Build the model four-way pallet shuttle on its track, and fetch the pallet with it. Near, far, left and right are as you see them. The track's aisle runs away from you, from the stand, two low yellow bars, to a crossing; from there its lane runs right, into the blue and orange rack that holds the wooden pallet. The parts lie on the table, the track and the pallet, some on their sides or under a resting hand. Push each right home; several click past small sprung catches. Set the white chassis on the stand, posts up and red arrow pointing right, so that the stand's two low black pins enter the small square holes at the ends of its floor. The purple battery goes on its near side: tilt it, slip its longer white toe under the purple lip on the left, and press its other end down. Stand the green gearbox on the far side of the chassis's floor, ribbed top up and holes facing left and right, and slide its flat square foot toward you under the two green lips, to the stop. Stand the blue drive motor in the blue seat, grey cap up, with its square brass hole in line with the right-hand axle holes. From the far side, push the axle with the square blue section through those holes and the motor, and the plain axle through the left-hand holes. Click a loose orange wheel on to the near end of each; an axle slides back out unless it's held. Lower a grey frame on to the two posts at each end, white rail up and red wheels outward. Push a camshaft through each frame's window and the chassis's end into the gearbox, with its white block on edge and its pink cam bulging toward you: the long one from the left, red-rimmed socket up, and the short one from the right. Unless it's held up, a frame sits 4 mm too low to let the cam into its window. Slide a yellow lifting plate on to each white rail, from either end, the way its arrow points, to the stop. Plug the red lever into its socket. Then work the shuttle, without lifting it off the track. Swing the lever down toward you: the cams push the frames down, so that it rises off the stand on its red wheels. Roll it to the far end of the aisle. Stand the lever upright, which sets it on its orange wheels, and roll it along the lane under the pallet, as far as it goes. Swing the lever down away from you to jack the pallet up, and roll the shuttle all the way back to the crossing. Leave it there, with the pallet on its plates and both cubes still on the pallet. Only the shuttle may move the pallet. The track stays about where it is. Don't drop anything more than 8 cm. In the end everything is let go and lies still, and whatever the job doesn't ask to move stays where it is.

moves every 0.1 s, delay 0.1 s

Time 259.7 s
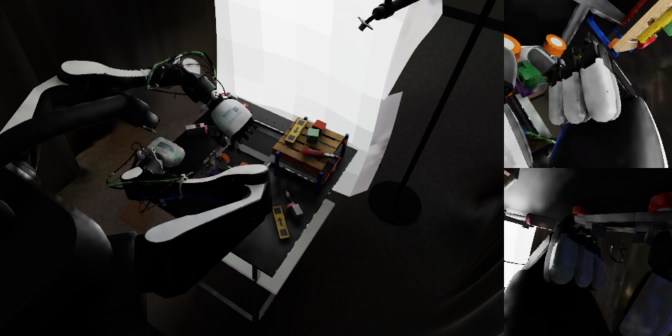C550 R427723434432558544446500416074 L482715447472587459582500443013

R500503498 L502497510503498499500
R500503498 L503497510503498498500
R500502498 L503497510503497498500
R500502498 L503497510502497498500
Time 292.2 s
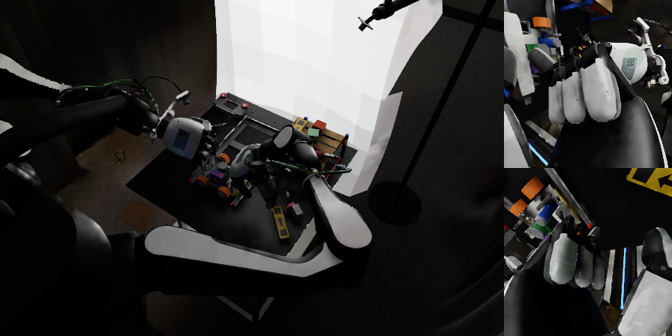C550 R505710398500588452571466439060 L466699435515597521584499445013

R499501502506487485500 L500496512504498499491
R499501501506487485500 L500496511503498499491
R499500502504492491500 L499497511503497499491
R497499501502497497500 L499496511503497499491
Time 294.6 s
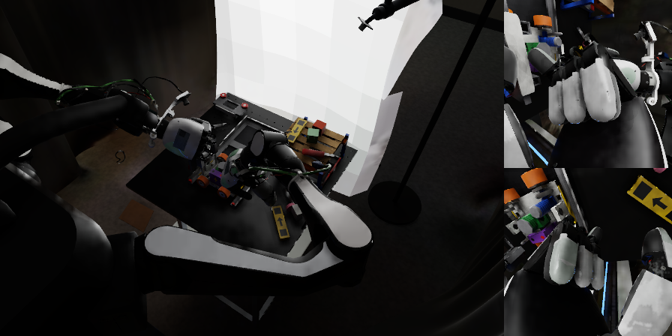C550 R505710398523589460573457447060 L466699435515597521583499445013

L499497511503497500491
L499497512503498500491
L500496512504498499491
L500495512503497499491
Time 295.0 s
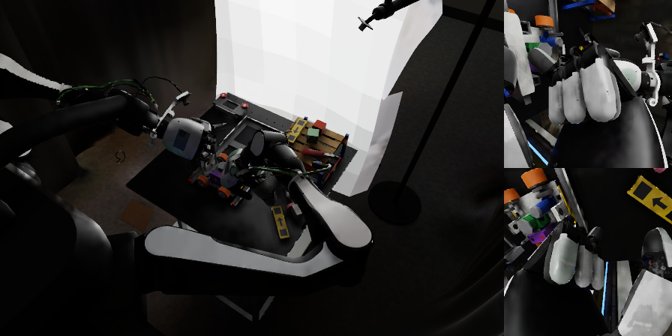C550 R505710398523589460573457447060 L466699435515597522583500445013

L499496511503497499491
L500496511503497499491
L500497511503497499491
L499497511503497499491
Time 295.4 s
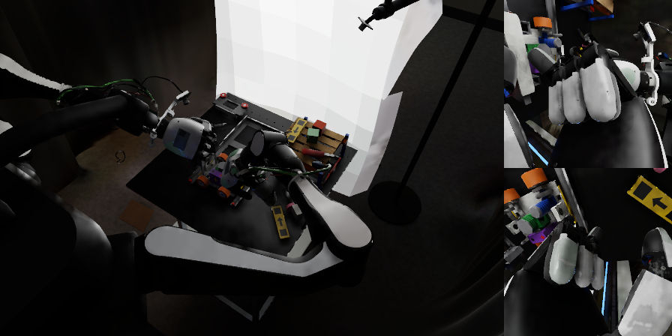C550 R505710398523589460573457447060 L466699436515596522584499445013

L499497511502498500491
L499497511502498500491
L500496512504498499491
L500496512504497499491
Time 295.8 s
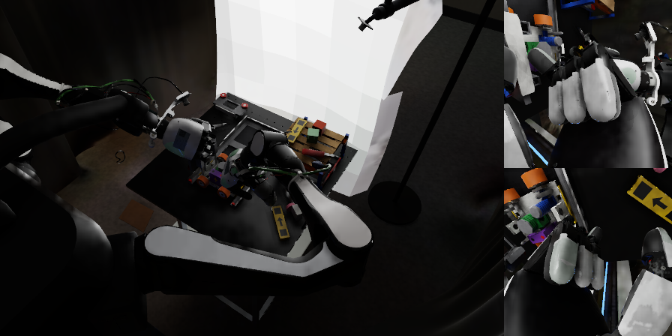C550 R505710398523589460573457447060 L466699435515597521583500445013

L499496512503497499491
L499496511503497499491
L499497511503497500491
L499497512503497500491
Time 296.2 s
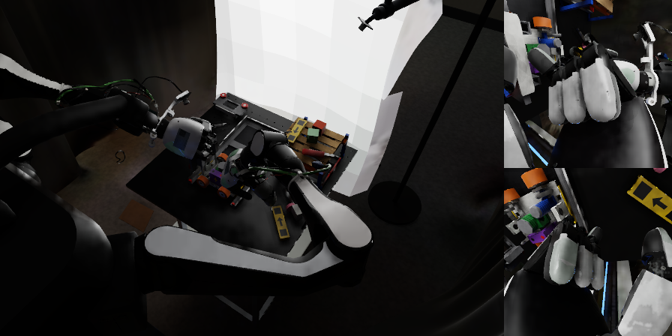C550 R505710398523589460573457447059 L466699436515597521584499445013

L500496511503498499491
L500496511503498499491
L499496512503497499491
L499496511503497499491
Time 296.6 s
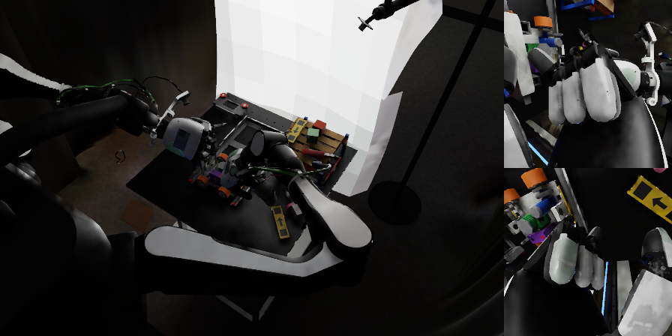C550 R505710398523589460573457447059 L466699436515597522584499445013

L499497511503497500491
L499497512503497500491
L500496512503498499491
L500496512503498499491
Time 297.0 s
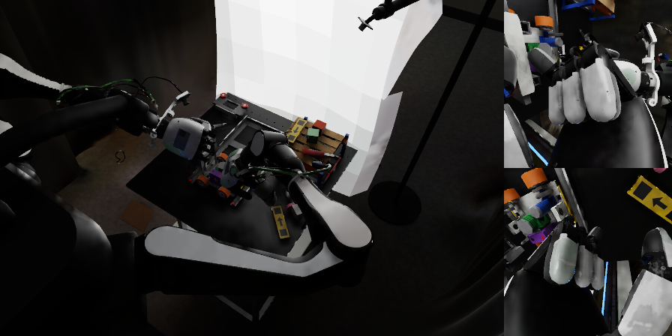C550 R505710398523589460573457447059 L466699436514597521584500445013

L500496511503497499491
L500496511503497499491
L500496511503497499491
L499497512503498499491
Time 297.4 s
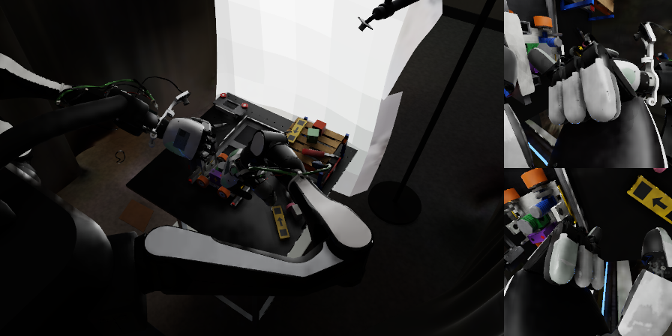C550 R505710398523589460573457447059 L466699435515597521584499445013

L499497512503498500491
L499497511503497500491
L500496512504497499494
L500496511503497499500
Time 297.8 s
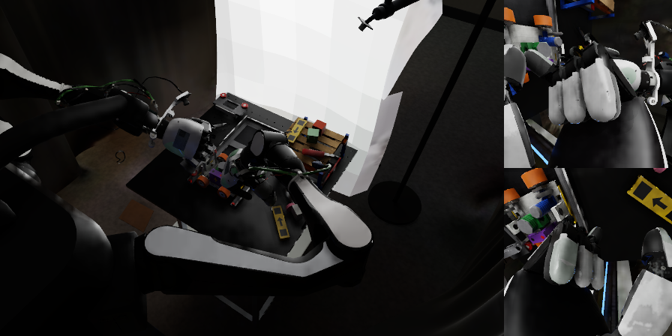C550 R505710398523589460573457447059 L466699436515596522583500445000

L499497511503497500500
L499497512503497500500
L500496512503498499500
L500496511503498499500
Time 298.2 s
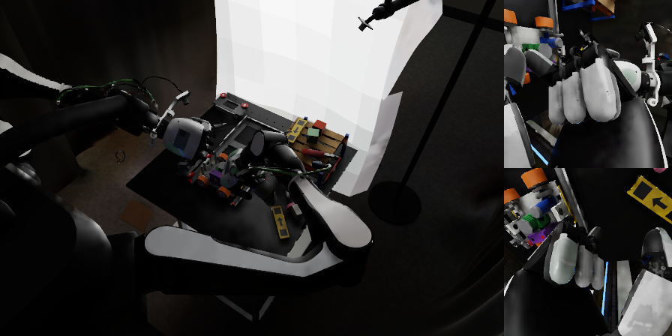C550 R505710398523589460573457447059 L466699436514597522584500445000

L500496511503497499500
L499496511503497499500
L499497511503497499500
L499497511502497500500
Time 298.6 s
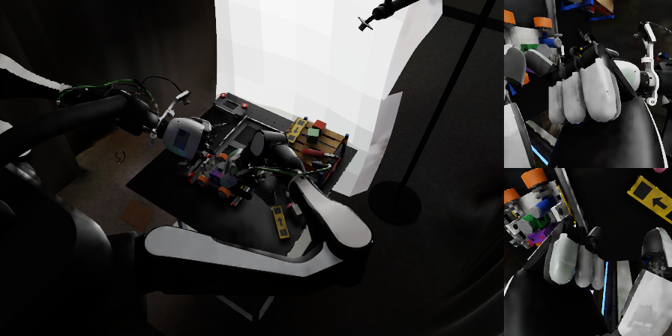C550 R505710398523589460573457447059 L467698436515596522584499445000

L499497511502497500500
L500496512504498499500
L500496511503498499500
L499497511502497499500
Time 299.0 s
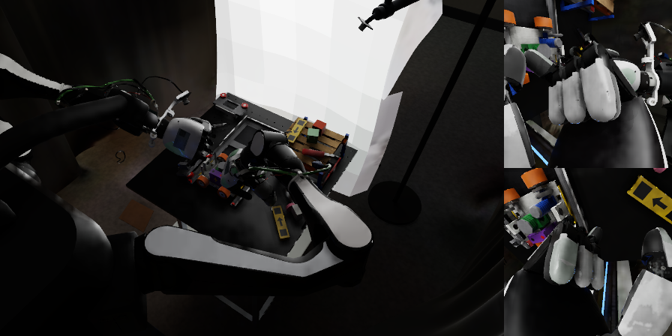C550 R505710398523589460573457447059 L466699436515596522584500445000

L499497511503497499500
L499497511503497500500
L499497511503497500500
L500496512503498499500
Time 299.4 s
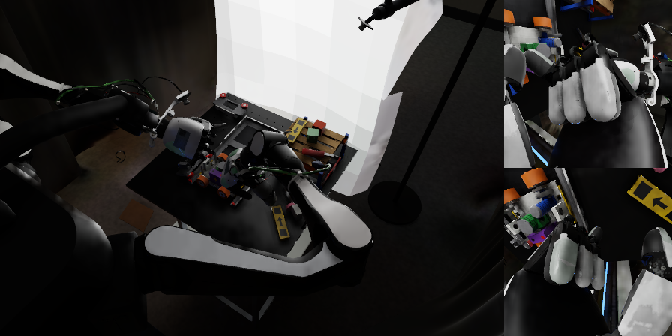C550 R505710398523589460573457447059 L466699436515597521584499445000

L500497511503498499500
L499497511503497500500
L499497511503497500500
L500496512503497499500
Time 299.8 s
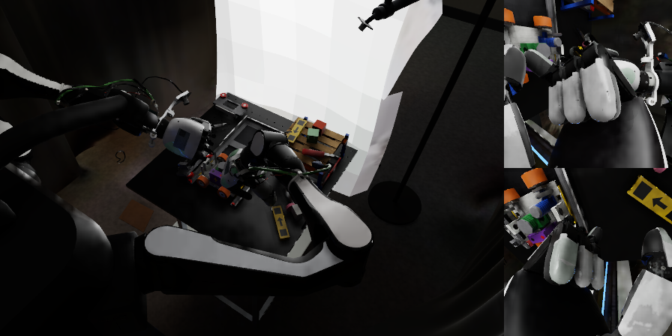C550 R505710398523589460573457447059 L466699436514597521584500445000

L499496512503497499500
L499497511503498499500
L499497511503498500500
L499497511502497500500
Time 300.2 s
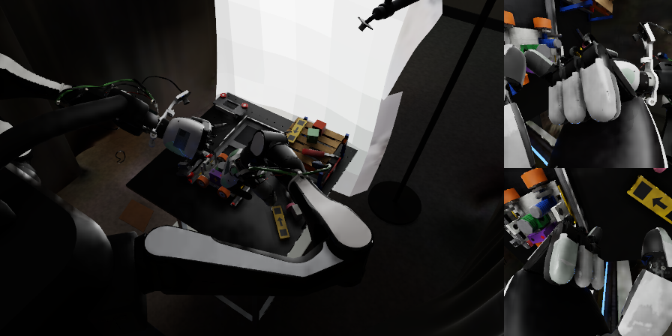C550 R505710398523589460573457447059 L466699435515597521584499445000

L500496511503497499500
L500496511503497499500
L499497511503497499500
L499497512503497499500
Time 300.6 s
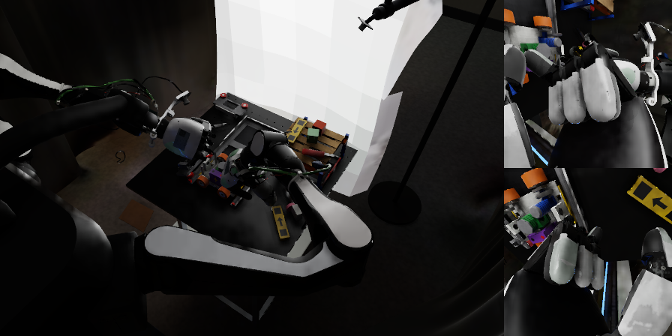C550 R505710398523589460573457447059 L467698436515596522583499445000

L499497511503497500500
L499497511503498500500
L500496512503498499500
L499497511503497499500
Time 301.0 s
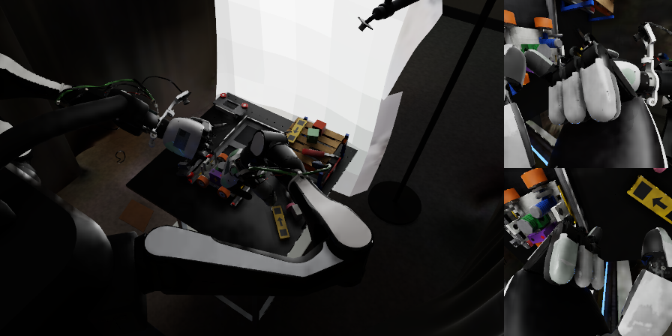C550 R505710398523589460573457447059 L466699435515596522583499445000

L499497511503497500500
L499497511502497500500
L500496512503498499500
L500496511503498499500
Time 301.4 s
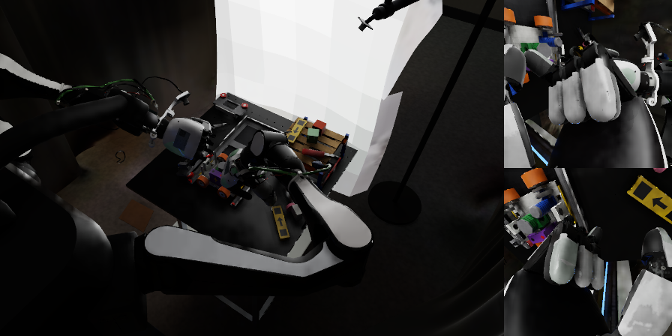C550 R505710398523589460573457447059 L466699435515597521583500445000

L499497511503497499500
L499497512503497500500
L499497511503497500500
L500496512504498499500
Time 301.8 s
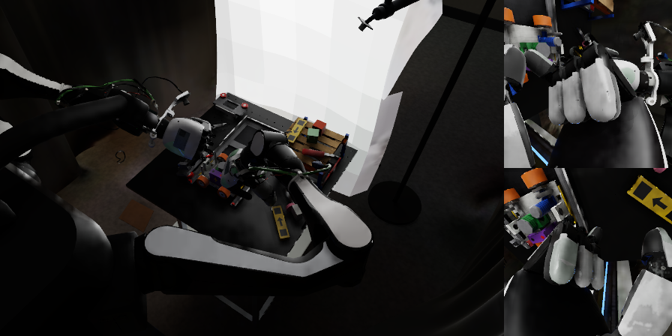C550 R505710398523589460573457447059 L466699435515597521583500445000

L499496512503497499500
L499497511502497499500
L499497511503497499500
L499497511503497500500
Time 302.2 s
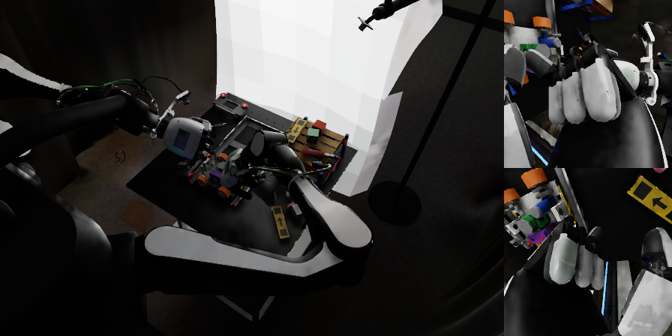C550 R505710398523589460573457447059 L467698436516596522583499445000

L499497511503497500500
L500496512503498499500
L499497511503497499500
L499497511503497500500
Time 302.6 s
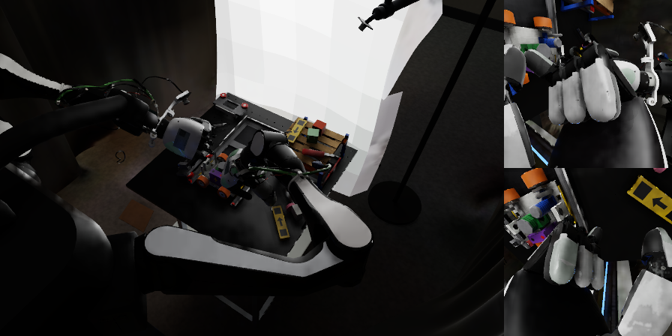C550 R505710398523589460573457447059 L467698436516596522583499445000

L499497511502497500500
L500496511503498499500
L500496511503498499500
L499497511503497500500
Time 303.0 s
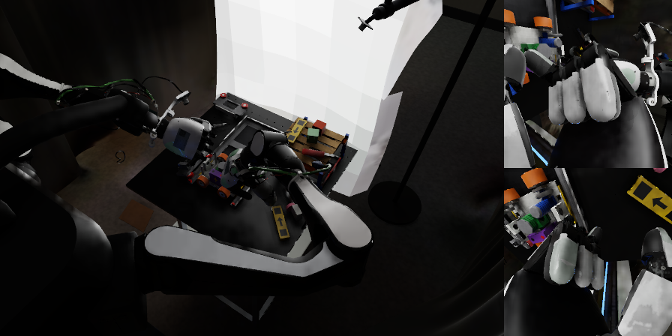C550 R505710398523589460573457447059 L466699435515597522584499445000

L499497511503497500500
L500496512503498499500
L500496512503497499500
L499496511503497499500
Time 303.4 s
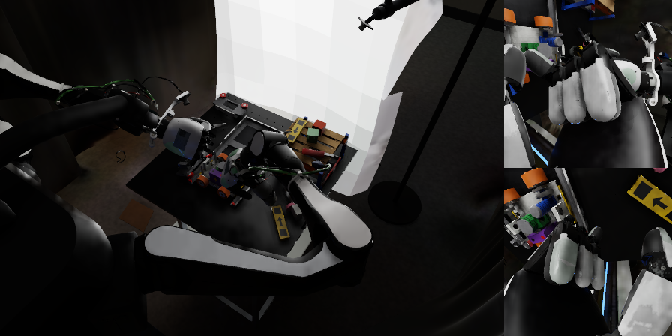C550 R505710398523589460573457447059 L466699435515597521583500445000

L500496511503497499500
L499497511503497499500
L499497511503497500500
L499497511502497500500
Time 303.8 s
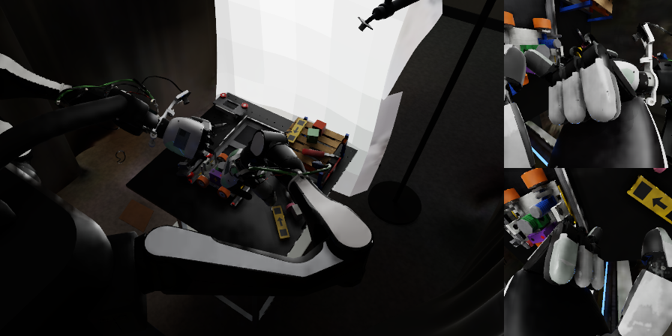C550 R505710398523589460573457447059 L466699436515597521584499446000

L500496511503498499500
L500496511503498499500
L499497511503498499500
L499497511503497499500
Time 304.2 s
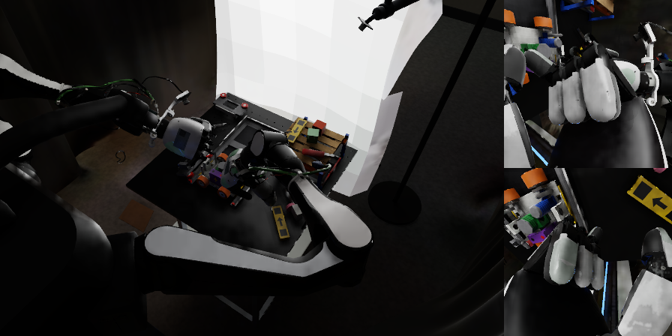C550 R505710398523589460573457447059 L467699436515596522583499445000

L499497511503497500500
L499497511503497500500
L500497512503497499500
L499497511503497499500
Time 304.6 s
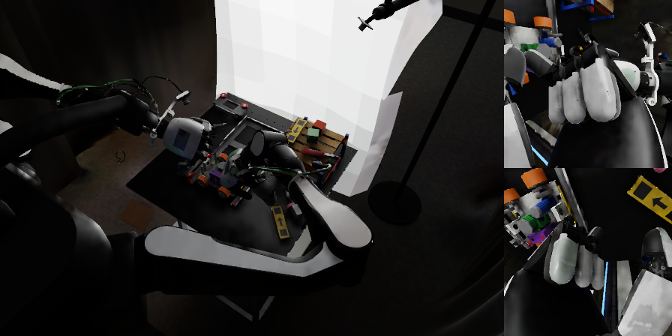C550 R505710398523589460573457447059 L467698436515596522584499445000

L499497511502498500500
L499497511503498500500
L500496512504498499500
L499497511503497499500
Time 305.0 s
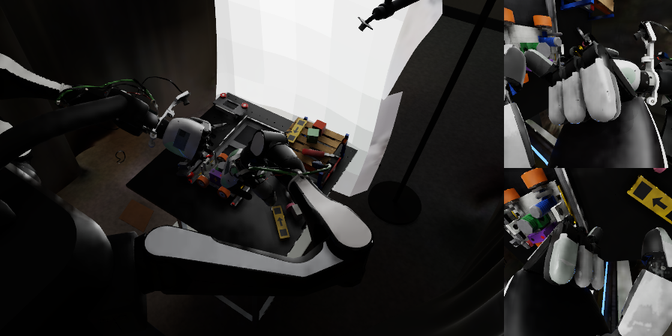C550 R505710398523589460573457447059 L466699435515596522583500445000

L499497511502497500500
L499497511502497500500
L500496512504498499500
L500496512504497499500
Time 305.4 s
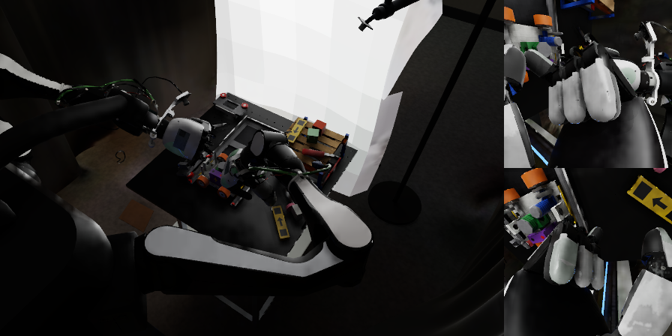C550 R505710398523589460573457447059 L466699435515596522583500445000

L499497511503497499500
L499497511503497499500
L499497511502497500500
L499497511502497500500
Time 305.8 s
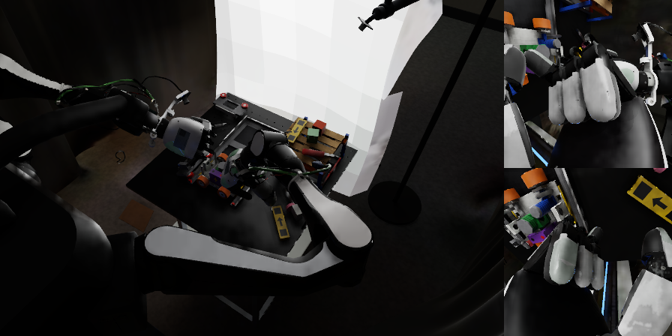C550 R505710398523589460573457447059 L466699435515597521584499445000

L500496512503498499500
L499496512503498499500
L499497511503497500500
L499497512503497500500
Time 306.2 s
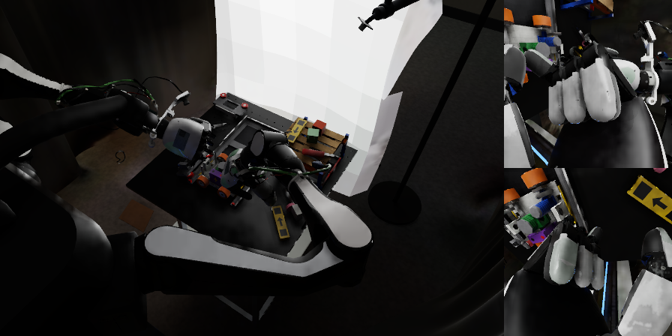C550 R505710398523589460573457447059 L466699435515597521583499445000

L500496512503497499500
L500496511503497499500
L499497511503497499500
L499497511503497499500
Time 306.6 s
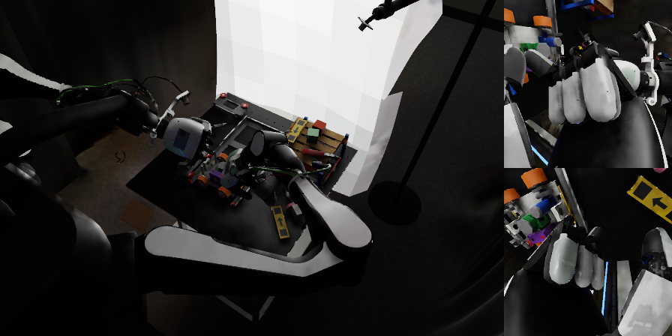C550 R505710398523589460573457447059 L467698436515596522583499445000

L499497511503497500500
L499497511503498500500
L500496511503498499500
L499497511503497499500
